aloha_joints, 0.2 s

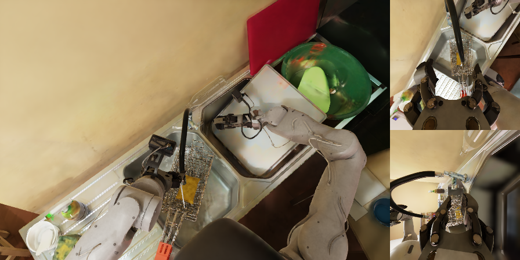R joints 9 -21 -45 -69 81 -40 37, 511 -377 228, 67 69 -27, 0 -36 -93, 24. L joints -24 -64 -7 -103 -13 20 -60, 409 -83 464, 33 -54 -78, -85 -52 -1, 86. Camera 169 12 1305, 31 -25 -91, -63 -78 0
[-0.420, -1.115, -0.123, -1.806, -0.223, 0.345, -1.043, 0.71, 0.164, -0.362, -0.786, -1.205, 1.411, -0.696, 0.641, 0.20]

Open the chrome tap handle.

[-0.416, -1.098, -0.146, -1.808, -0.219, 0.338, -1.058, 0.72, 0.164, -0.362, -0.786, -1.205, 1.411, -0.696, 0.641, 0.20]
